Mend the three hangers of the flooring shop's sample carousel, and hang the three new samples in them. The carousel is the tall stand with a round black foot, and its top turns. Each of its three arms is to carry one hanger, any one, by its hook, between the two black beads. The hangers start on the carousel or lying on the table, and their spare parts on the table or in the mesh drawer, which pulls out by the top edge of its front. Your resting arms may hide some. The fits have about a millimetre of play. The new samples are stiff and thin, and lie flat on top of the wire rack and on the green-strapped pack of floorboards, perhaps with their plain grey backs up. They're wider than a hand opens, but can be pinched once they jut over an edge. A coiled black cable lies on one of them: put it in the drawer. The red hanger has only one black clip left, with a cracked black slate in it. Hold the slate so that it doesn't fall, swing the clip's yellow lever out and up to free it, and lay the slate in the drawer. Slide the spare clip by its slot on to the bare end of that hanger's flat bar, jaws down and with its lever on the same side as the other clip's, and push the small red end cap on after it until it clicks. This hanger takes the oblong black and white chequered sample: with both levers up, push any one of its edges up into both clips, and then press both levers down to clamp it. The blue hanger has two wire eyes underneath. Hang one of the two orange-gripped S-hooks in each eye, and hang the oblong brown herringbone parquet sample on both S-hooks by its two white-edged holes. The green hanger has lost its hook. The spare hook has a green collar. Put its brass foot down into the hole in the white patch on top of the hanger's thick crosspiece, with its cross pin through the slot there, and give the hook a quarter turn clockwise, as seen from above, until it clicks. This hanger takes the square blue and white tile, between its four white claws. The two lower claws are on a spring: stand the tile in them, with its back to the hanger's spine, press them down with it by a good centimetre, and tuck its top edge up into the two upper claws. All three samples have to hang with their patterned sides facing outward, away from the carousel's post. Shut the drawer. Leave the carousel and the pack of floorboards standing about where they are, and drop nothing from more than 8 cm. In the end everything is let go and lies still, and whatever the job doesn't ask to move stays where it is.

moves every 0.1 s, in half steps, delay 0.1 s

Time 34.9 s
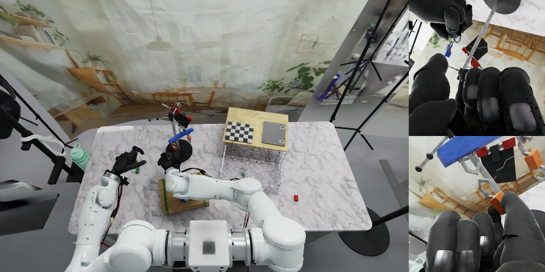C557 R454769406544521587589474461012e540736331 L422747381585542530474484595031e391734254

R484494503506498498491
R486496501505498496491
R491498502
R496498501
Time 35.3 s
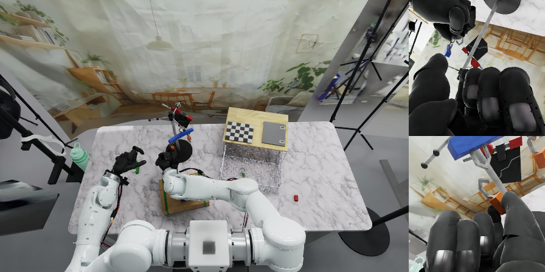C557 R452769406544518588588474461012e538736331 L422747381585542530474484595031e391734254

hold
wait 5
R501484502
R503468503499502498491
R507466505
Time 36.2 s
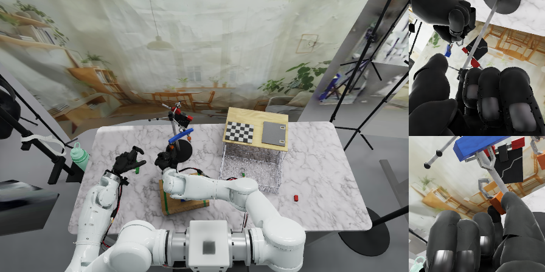C557 R452766406544518588588473461012e538735332 L422747381585542530474484595031e391734254

R511470504500500497491
R519486498
R519496495
R515502493
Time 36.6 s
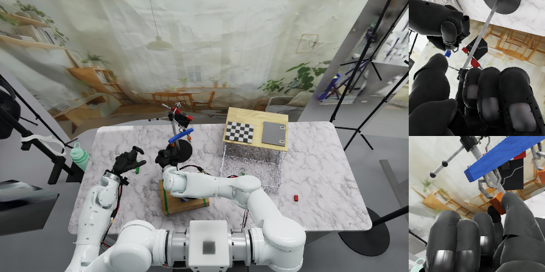C557 R454762406544517588588472461012e540734333 L422747381585542530474484595031e391734254

R512506493502502506491
R511508494504504512491
R506514498508504519491
R498516501510504522491
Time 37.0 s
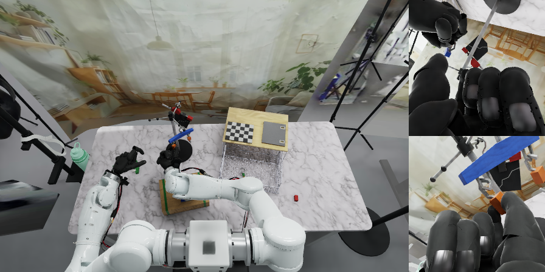C557 R455762405544517588589482459012e542736331 L422747381585542530474484595031e391734254

R498518501510506518491
R496512498505504509491
R499506498e497496503
Re502494506
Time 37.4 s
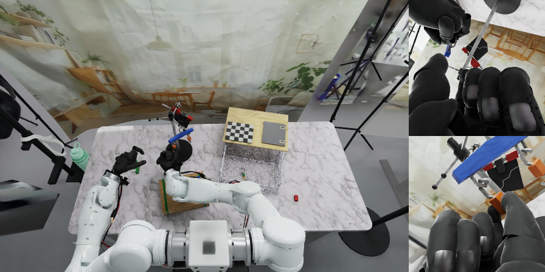C557 R455765405545517588589491456012e540739329 L422747381585542530474484595031e391734254

hold
hold
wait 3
R500502500500500500521
R500502500500500500521
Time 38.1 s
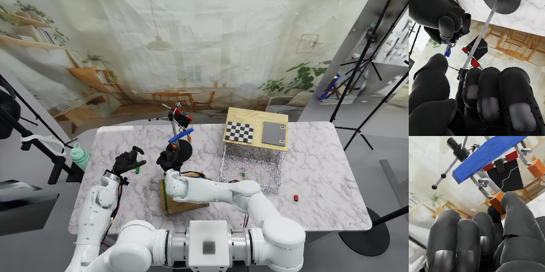C557 R455764405545517588589491456013e540738330 L422747381585542530474484595031e391734254

R500500500500500500514
hold
hold
hold
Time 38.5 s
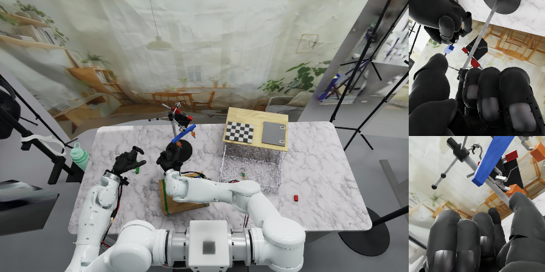C557 R455765405545517588589491456027e540738330 L422747381585542530474484595031e391734254

hold
R493496472498500501500
R485492443498502504500
R484496449
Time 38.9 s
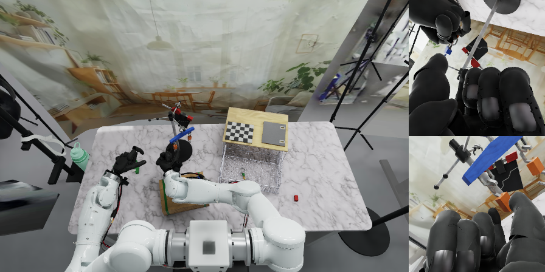C557 R454763400546517587589492455027e541739329 L422747381585542530474484595031e391734254

R521498478497506513513
R560496498496512521513
R567498503496512521506
R563496505496512521506
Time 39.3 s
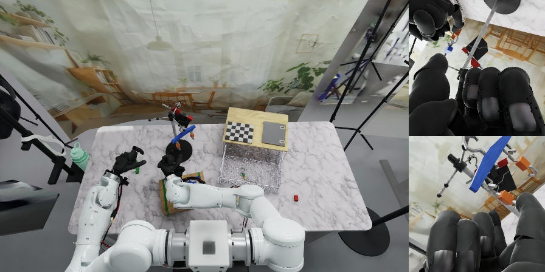C557 R461762397548524584587501450038e546743326 L422747381585542530474484595031e391734254

R569496506496512524505
R572498509498514523500
R572498509498514523500
R572496509496514524500
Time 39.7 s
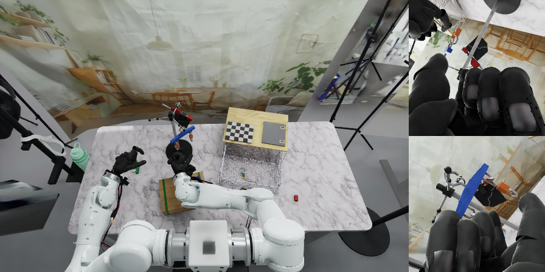C557 R475761398551534579581515443042e555746324 L422747381585542530474484595031e391734254

R564498510496514521500
R563498511496514524500
R568498511496516527500
R558498512498514520500
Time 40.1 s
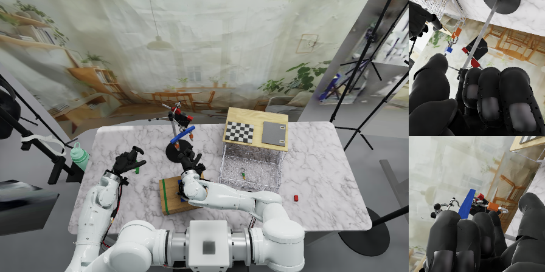C557 R488761401552545573570526434042e562748321 L422747381585542530474484595031e391734254

R540500508497510513517
R533500506497508513517
R552498510498514520508
R568498514496520527500
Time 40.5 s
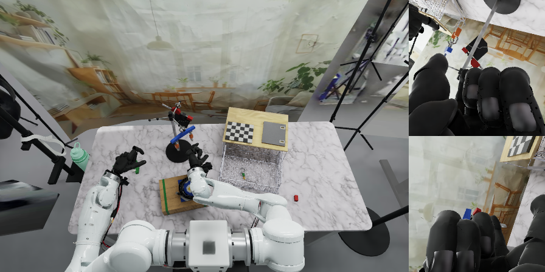C557 R496760402551552568562533429058e567749319 L422747381585542530474484595031e391734254

R553500511497514518500
R551498512498514520500
R564500515494520528500
R549500512497514518500
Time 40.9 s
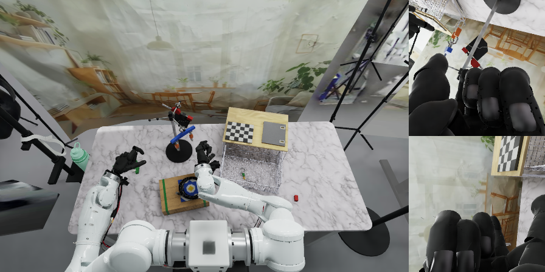C557 R508761405549563560546540421058e570750316 L422747381585542530474484595031e391734254

R546498512497514518500
R555502514496518527500
R554498516498518523516
R537500511499512514516
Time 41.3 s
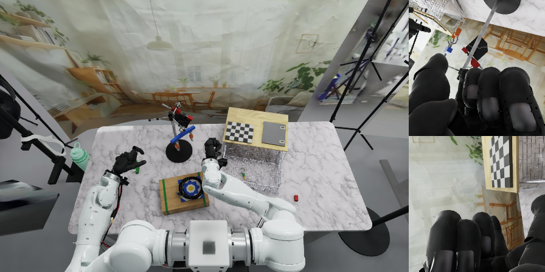C557 R517761407545572553531544416066e573750314 L422747381585542530474484595031e391734254

R541500513495514519508
R558500517494522528500
R566498521496526529500e501508486
R566500521494524531500
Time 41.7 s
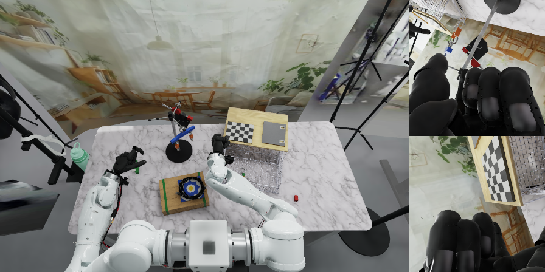C557 R526761410538581545512544411074e574751313 L422747381585542530474484595031e391734254

R563502521492524532500
R562498522494524531500
R549498519496520524511
R540500514497516518511
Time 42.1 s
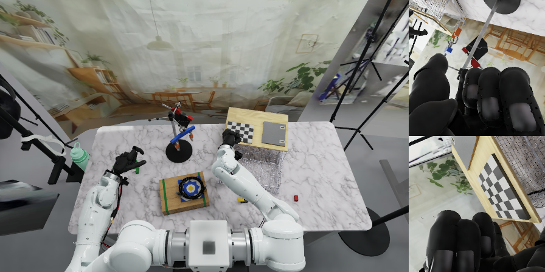C557 R538761414526589536489540409079e574751312 L422747381585542530474484595031e391734254

R538502515495516519510
R545502517493518523506
R553500521493522526500
R559498525493524529500
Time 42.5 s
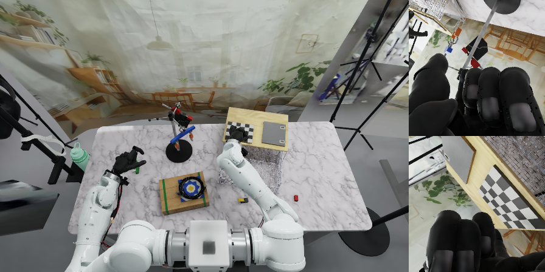C557 R546762417515595529472532410089e573751313 L422747381585542530474484595031e391734254

R561498528493526529500
R564498528493526529500
R564500528491524530500
R565500530491524530500
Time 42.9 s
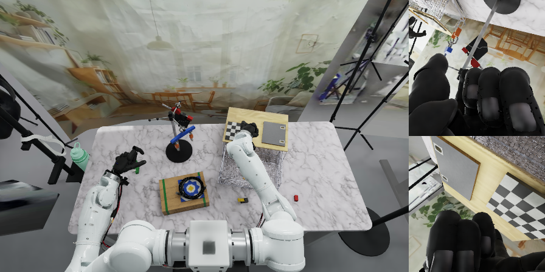C557 R557763422498598521452518414089e572749317 L422747381585542530474484595031e391734254

R566498531490526529500
R566500531490526529500
R568500533490524529500
R571500533490524529500
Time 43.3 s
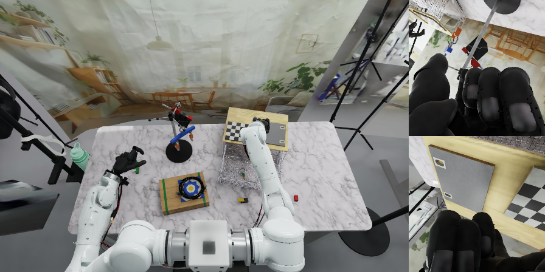C557 R570763428480597516436499423089e571744323 L422747381585542530474484595031e391734254

R548498521494516518500
R545498520495514517500
R549502525492514519500
R556498524494516518500
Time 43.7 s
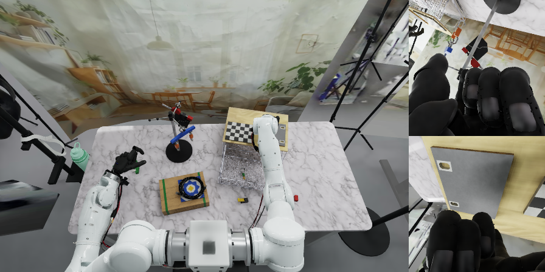C557 R579764433468594513429486431089e571738329 L422747381585542530474484595031e391734254

R534498513498510510500
R527500511496508508500
R527502514495508509500
R530498514496508508500
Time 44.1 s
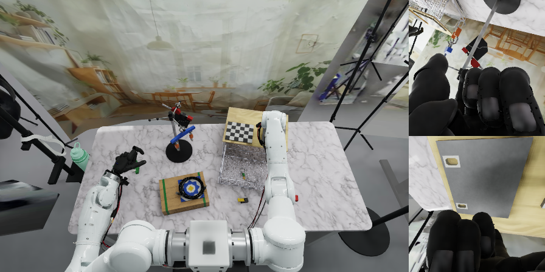C557 R585764436462592513426478436089e572733333 L422747381585542530474484595031e391734254

R526498510498506507500
R522498508498504507500
R519500508498504504500
R518498506498504504500
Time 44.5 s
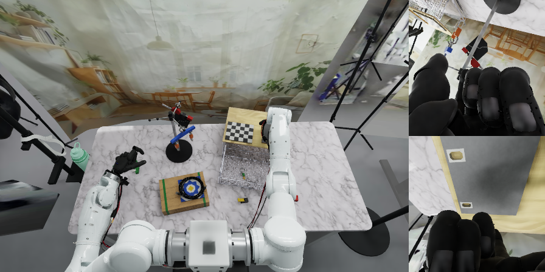C557 R588764438458590512425474439089e573728336 L422747381585542530474484595031e391734254

R518500506498504504500
R519498508499506506500
R513500503
R508498501
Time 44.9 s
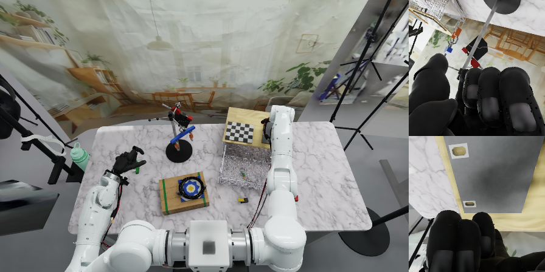C557 R591764439456589512425471441089e573726337 L422747381585542530474484595031e391734254

R506500501
R506500501
R504500499
R504498499
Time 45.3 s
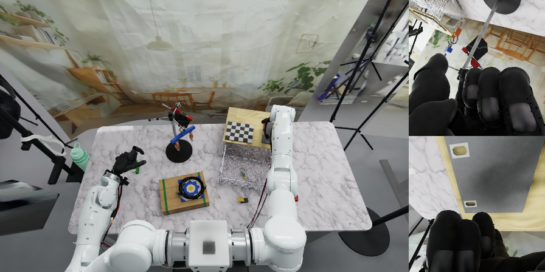C557 R591764439456589513425471441089e573725338 L422747381585542530474484595031e391734254

hold
hold
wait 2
R499520498
R499538498
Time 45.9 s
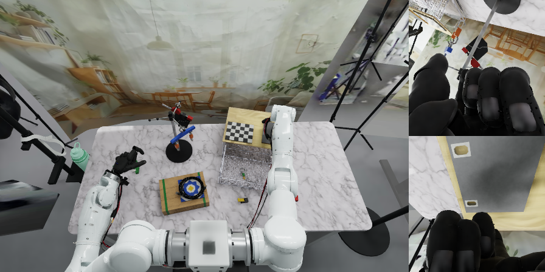C557 R592764439456589513424471441089e573726337 L422747381585542530474484595031e391734254

R496550495
R493552495
R491534479
R488516463
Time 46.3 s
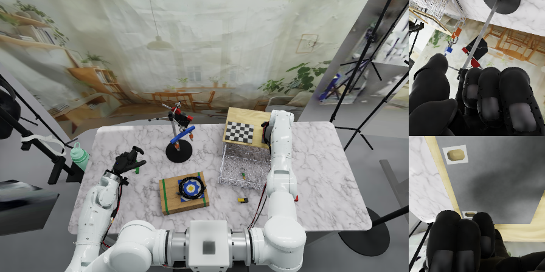C557 R591773437456589513424470442089e573730334 L422747381585542530474484595031e391734254

R490504459
R490502456
R489502455
R491502454
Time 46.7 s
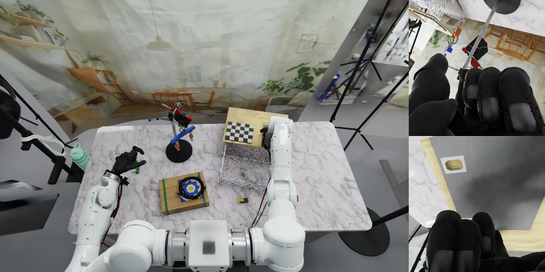C557 R589774428456589513424471442089e574738327 L422747381585542530474484595031e391734254

R491502454
R491502454
R491502454
R491502454
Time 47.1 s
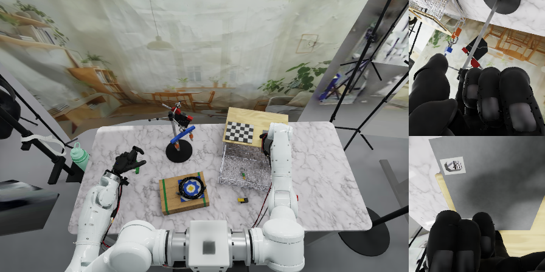C557 R587774419456589513424471442089e576745320 L422747381585542530474484595031e391734254

R491470464507502499500
R490438472514504501500
R485456463525508503488
R481494448532512502488e498552406
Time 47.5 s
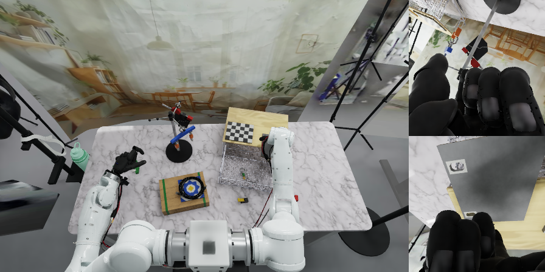C557 R585765412456586524422476442084e576751310 L422747381585542530474484595031e391734254

R474520433531514503494e487556382
R473520429532512505500
R475518431533514509500
R477520434533514515500
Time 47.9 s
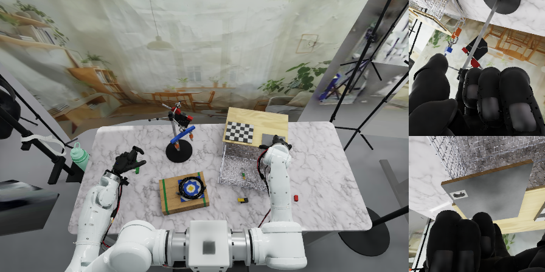C557 R580768400456575549417488445077e571760289 L422747381585542530474484595031e391734254

R481518441528512516495
R486516447523512515495
R490512459519510513488
R492510468516508513490
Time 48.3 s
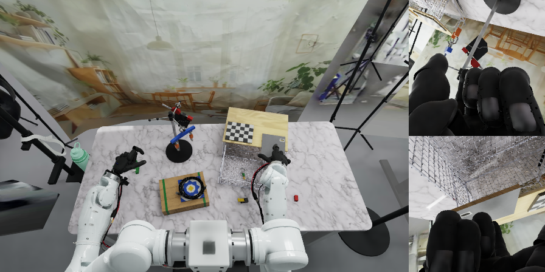C557 R577770391454560566414489450065e560762269 L422747381585542530474484595031e391734254

R491510464519510518500
R490510459525514521500
R492514458525516524500
R491514461524514527500
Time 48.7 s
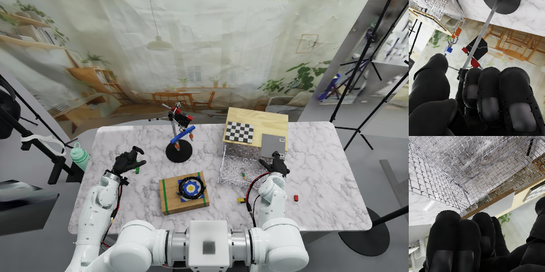C557 R575771384452540578412485454061e549760257 L422747381585542530474484595031e391734254

R495512468521512526500
R497512471519512523500e470478460
R498510478515512519484e489484468
R495512481511508517484
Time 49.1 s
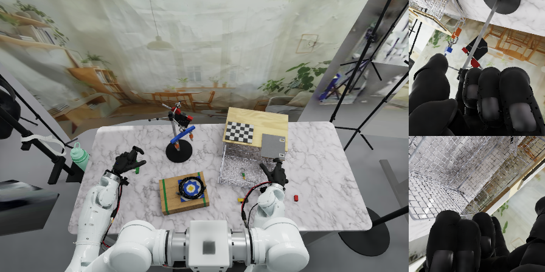C557 R574772379455519587412477459052e540756248 L422747381585542530474484595031e391734254

R492508484516508523495
R496508480521512526500
R498510478520516528500e496484473
R496512480518516529500e509488472
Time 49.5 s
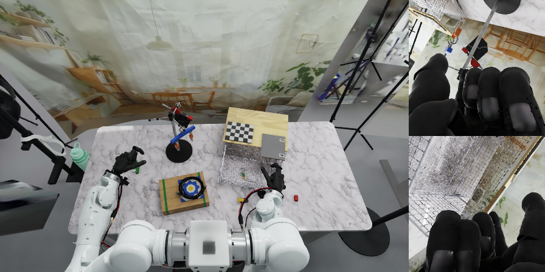C557 R574772375461497592414466463045e535753245 L422747381585542530474484595031e391734254

R490512485517510527500
R491510486518512529500
R497508490518514532500e497494490
R497510490518514532500e511496488
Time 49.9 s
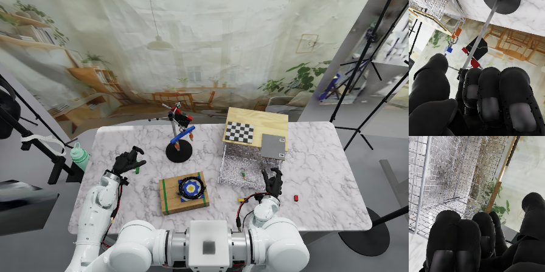C557 R573773372473476593419452465045e533751242 L422747381585542530474484595031e391734254

R492508493516510526487
R493508495513510526487
R496504495516512529493e505500496
R496502495515514531500e516502495
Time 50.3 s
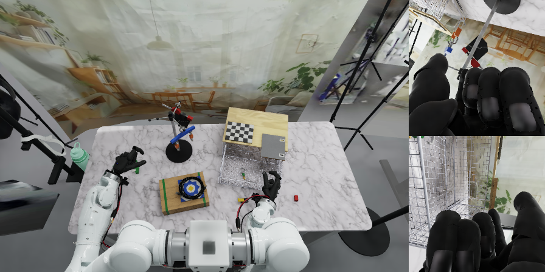C557 R573774371488461591427441465032e533750241 L422747381585542530474484595031e391734254

R490506498514512530500
R493506501514512533500
R497506503513514536500e502504506
R497502505512514534500e514506504
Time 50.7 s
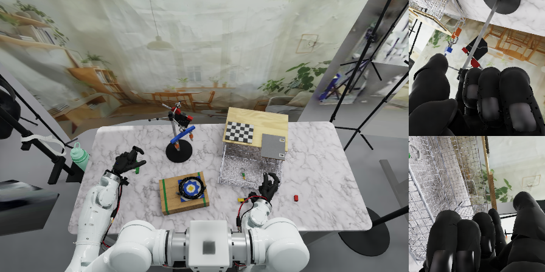C557 R573775370509451587440428466032e532750242 L422747381585542530474484595031e391734254

R492502509508512532500
R493500511508512535500
R496500511506512536500e503508510
R500500513506514536500e516512510
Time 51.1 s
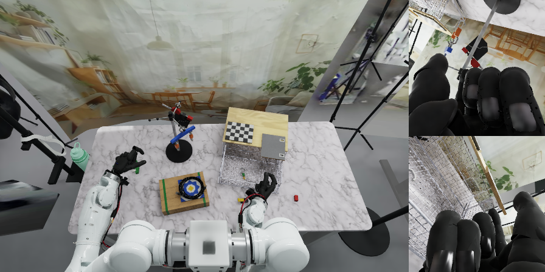C557 R573776372530452583457416467032e531751244 L422747381585542530474484595031e391734254

R495498522501510536500
R496498527496508537500
R501494533488508533500e506520536
R505496537481506531500e522528546
